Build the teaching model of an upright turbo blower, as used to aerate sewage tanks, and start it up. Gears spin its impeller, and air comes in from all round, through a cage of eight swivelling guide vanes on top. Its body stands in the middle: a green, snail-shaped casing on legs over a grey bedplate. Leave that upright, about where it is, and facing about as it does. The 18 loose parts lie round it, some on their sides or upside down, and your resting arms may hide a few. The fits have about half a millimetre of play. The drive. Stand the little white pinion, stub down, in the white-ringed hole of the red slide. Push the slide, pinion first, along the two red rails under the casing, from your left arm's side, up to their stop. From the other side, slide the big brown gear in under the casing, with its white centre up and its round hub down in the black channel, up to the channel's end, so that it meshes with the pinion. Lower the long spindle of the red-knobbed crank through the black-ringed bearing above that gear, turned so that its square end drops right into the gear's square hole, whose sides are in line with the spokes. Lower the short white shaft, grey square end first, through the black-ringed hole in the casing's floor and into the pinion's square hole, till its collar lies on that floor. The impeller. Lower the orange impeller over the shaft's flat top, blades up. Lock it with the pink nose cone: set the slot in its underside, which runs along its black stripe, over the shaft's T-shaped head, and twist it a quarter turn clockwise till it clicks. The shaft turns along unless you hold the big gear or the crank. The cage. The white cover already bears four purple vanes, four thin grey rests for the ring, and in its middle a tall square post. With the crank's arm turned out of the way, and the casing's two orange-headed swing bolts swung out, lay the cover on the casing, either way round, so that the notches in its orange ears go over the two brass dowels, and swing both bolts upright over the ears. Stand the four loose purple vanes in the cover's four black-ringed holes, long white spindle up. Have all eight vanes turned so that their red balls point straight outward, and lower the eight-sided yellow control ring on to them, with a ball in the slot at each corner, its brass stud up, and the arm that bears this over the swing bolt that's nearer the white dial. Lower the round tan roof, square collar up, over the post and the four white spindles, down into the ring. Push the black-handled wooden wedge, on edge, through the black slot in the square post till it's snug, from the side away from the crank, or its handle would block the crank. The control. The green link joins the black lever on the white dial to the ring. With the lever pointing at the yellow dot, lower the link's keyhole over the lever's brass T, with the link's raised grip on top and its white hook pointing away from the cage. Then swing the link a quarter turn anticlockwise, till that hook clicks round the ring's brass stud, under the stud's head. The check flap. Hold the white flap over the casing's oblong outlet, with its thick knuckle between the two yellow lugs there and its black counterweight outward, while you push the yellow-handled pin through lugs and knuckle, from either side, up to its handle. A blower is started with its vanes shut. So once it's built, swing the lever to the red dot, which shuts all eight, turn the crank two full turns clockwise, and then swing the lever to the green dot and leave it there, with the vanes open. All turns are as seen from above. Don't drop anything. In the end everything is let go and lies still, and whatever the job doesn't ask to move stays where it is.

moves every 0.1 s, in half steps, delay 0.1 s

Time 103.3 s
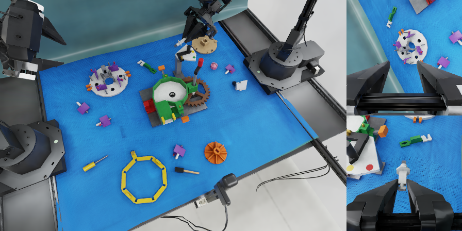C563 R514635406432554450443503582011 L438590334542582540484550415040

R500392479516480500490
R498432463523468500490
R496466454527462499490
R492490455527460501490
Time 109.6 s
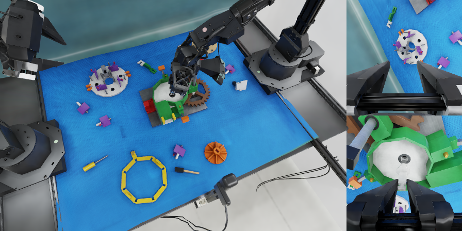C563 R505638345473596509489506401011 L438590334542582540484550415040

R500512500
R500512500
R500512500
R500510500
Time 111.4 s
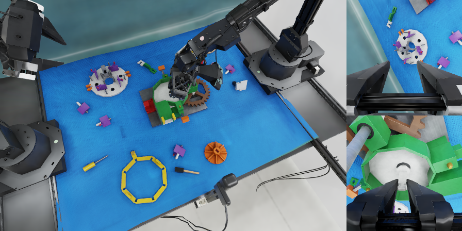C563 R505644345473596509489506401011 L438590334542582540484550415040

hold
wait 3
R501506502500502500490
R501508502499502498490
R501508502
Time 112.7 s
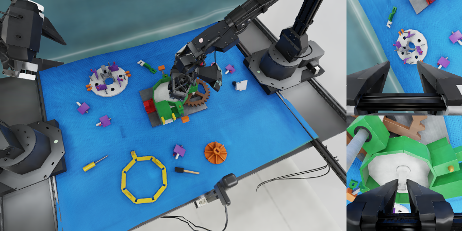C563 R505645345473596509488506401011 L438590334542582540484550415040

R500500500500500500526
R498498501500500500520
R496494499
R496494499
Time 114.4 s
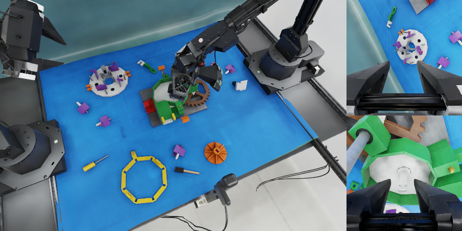C563 R506644346475596509487506401035 L438590334542582540484550415040

R515396494500496506500
R520382499501494512500
R528376505505490517500
R536374504506484521500
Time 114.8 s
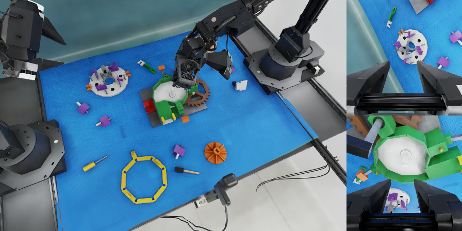C563 R509628346470595509489506401035 L438590334542582540484550415040

R545378506508482523500
R557394495507476519500
R566408482511470516500
R559452457509464504500
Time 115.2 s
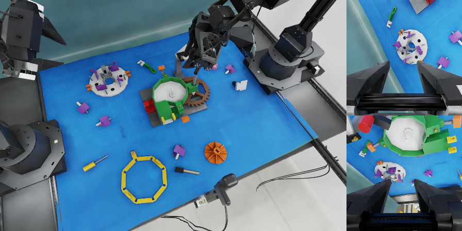C563 R516606345456589508500508400035 L438590334542582540484550415040

R551488436509462493500
R533510447508472490500
R524522444505478488500
R516536438506478484500
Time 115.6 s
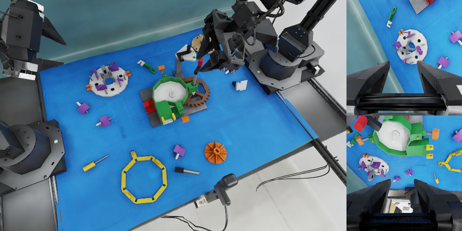C563 R525601337456590503519512403035 L438590334542582540484550415040

R516542431505476482500
R518548429505476482505
R518552431505478480505
R518556431505478480500
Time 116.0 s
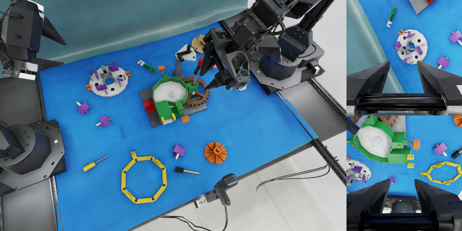C563 R528607326464593500533512406038 L438590334542582540484550415040

R521558432505478480500
R523562433505480480500
R524560435505480480500
R527562439505482480500
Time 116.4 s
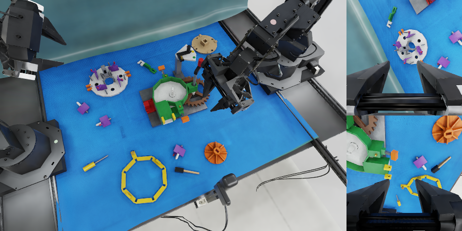C563 R532616315475597498546510412039 L438590334542582540484550415040

R527564441505482480500
R530566444505484480500
R531568448505484482500
R530568450503484482500
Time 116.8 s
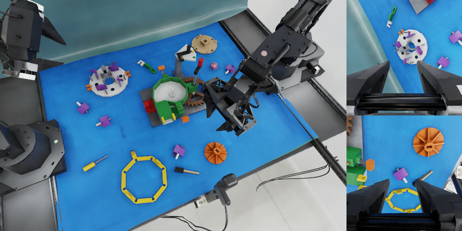C563 R537626305486599498555507417039 L438590334542582540484550415040

R529566455504486484500
R520548468503490489500
R517542479502494491500
R513540486502496493500
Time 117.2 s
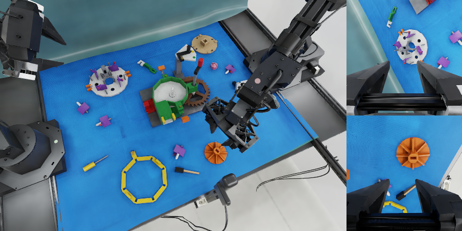C563 R541635299493600500562504421039 L438590334542582540484550415040

R511542489502496493500
R512538491503496495500
R511532493
R511528495501498496500
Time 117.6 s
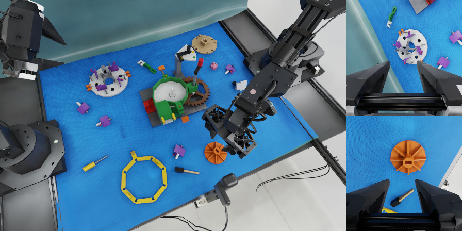C563 R542640296496600500563503422039 L438590334542582540484550415040

R510528497
R510528499503498495500
R511528501503496495500
R513526501503496495500
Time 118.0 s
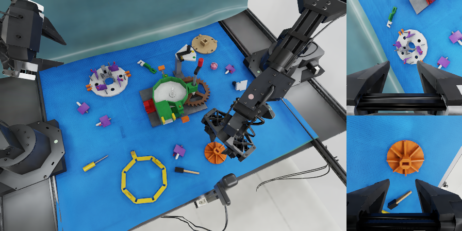C563 R542643295496600499564502423039 L438590334542582540484550415040

R511520503
R512518505
R510514508
R510514508
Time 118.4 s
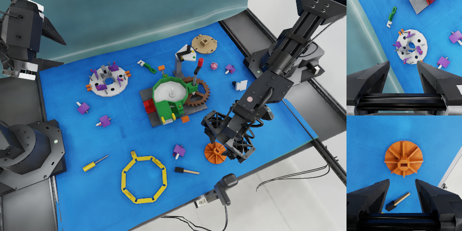C563 R543644294497600499564501423039 L438590334542582540484550415040

R510514506
R510514506
R508510506
R505506503
R502504501
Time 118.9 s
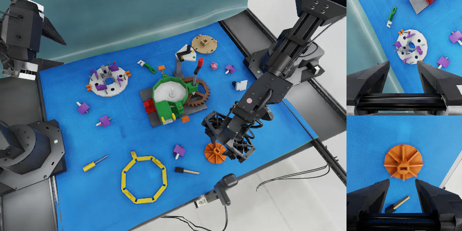C563 R544645295498600500565501424039 L438590334542582540484550415040

hold
hold
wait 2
R501524502
R500544500
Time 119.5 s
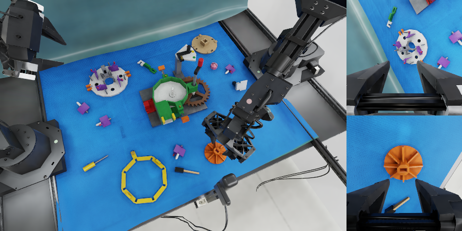C563 R544646295498600500565501424039 L438590334542582540484550415040

R500540500
R500536500
R500536500
R500528500
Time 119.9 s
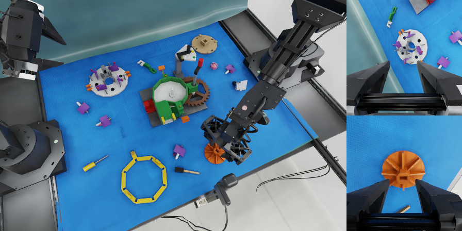C563 R544653295498600500565501424039 L438590334542582540484550415040

R500516500
R500510500
R500506500
hold
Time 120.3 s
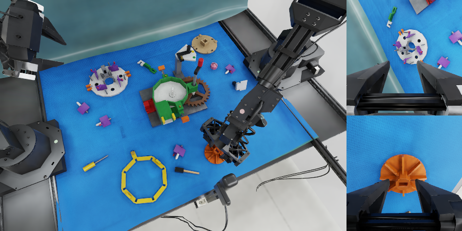C563 R544656295498600500565501424039 L438590334542582540484550415040

hold
hold
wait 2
R500500500500498500460
R499500498500498500460
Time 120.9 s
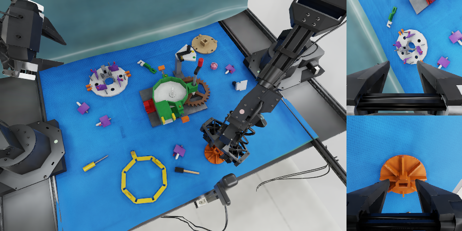C563 R544656295498600500565501424032 L438590334542582540484550415040

R499500498500500500474
R499500498500500500479
R499500498500500500479
R500500500500500500479
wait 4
R500488500
R500476500
R499466498
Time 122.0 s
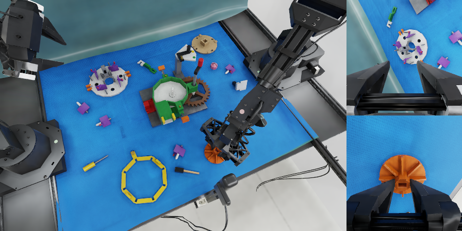C563 R544656296499600501565501424021 L438590334542582540484550415040

R496454495
R493456491
R493462489495500505490
R493470489495500505490
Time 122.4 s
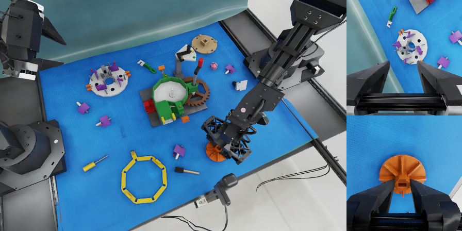C563 R545654297501600503565502424021 L438590334542582540484550415040

R491474490495500505490
R491474490495500504490
R489474491495500504490
R494480493495500504490
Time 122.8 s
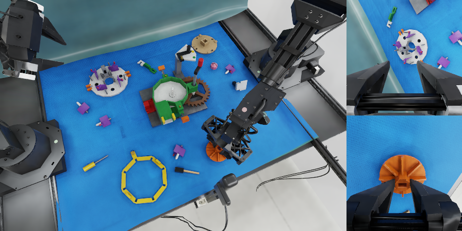C563 R545653296500600503566502425021 L438590334542582540484550415040

R495488497
R498494499
hold
hold
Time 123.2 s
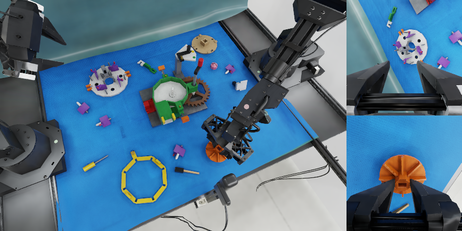C563 R544650295498600501566502424021 L438590334542582540484550415040

hold
R484478511500508500490
R469454523500514500490
R450444537500524500490
R439446548500528500490
R437454550500530500490
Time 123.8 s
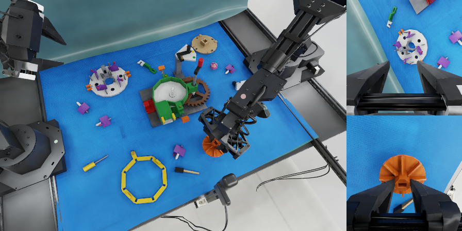C563 R539644299499600501559502420021 L438590334542582540484550415040

R456468537500520500490
R461472538498522501490
R456468543499524502490
R446464554499530502490
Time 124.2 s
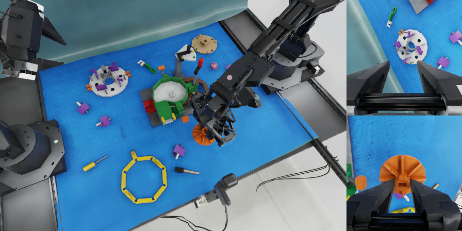C563 R532638306499600501548501412021 L438590334542582540484550415040

R456474543500522500490
R459476547500522500490
R459474553500524500490
R453470563499530502490
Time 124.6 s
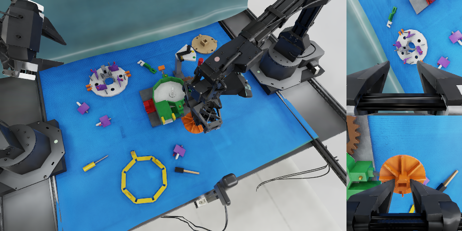C563 R524634313499600501535501406021 L438590334542582540484550415040

R461476548499524502490
R464478551500524500490
R464480558500526500490
R459476569500530500490
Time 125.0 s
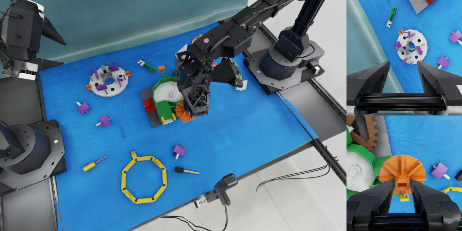C563 R518630322499600501521501402021 L438590334542582540484550415040

R467482553499522502490
R471486554501522502490
R471486560500526500490
R467486569500530500490
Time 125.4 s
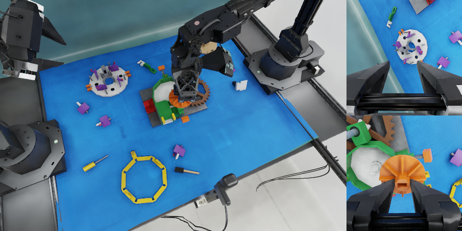C563 R512627332499600501507501400021 L438590334542582540484550415040

R474490555498522501490
R479502545499518502490
R483510538499516502490
R487516537500516500490
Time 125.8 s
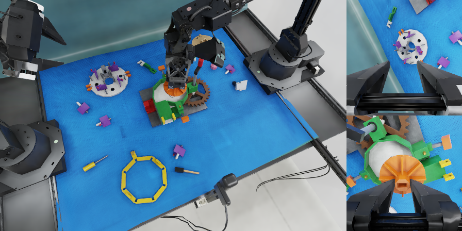C563 R507626341498600501495501400021 L438590334542582540484550415040

R493518535501514498490
R498524521501508498490
R501530510
R504532505
